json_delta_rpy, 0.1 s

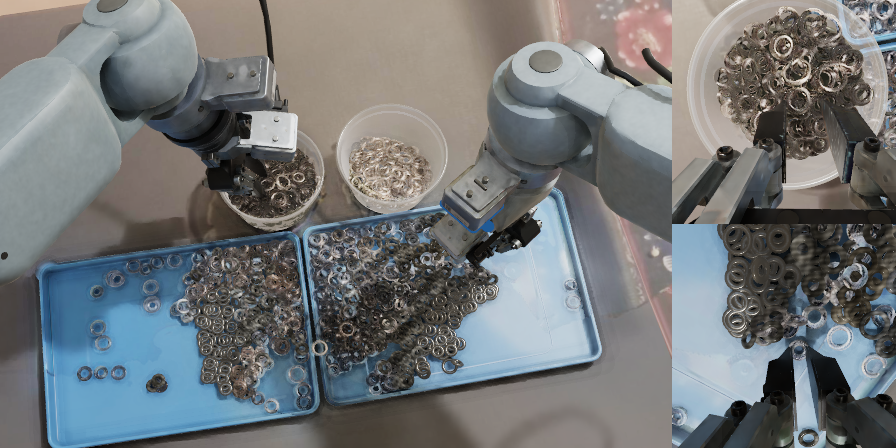R 464 -191 15, -4 6 -100, 81 58 0, 10. L 557 37 62, 2 -27 -96, -98 16 -6, 23. Camera 100 19 1023, 38 -5 -92, -14 -99 0

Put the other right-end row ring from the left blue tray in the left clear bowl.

{"right": {"position": {"x": 2.7, "y": 5.9, "z": 14.6}, "rotation": {"roll": 0.7, "pitch": 0.4, "yaw": -2.1}, "grip": 0.07}, "left": {"position": {"x": -7.4, "y": 6.2, "z": 9.4}, "rotation": {"roll": -0.1, "pitch": -0.1, "yaw": 0.0}, "grip": 0.23}}
